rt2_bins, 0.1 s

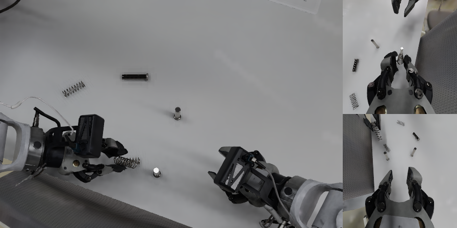R 380 -68 122, 17 83 -53, 98 -18 4, 39. L 325 111 118, 25 -85 -46, -96 -29 3, 16. Camera 237 -25 926, 25 9 -96, 34 -94 0

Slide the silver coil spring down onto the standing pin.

0 128 126 127 126 130 127 170 127 128 126 128 128 128 255
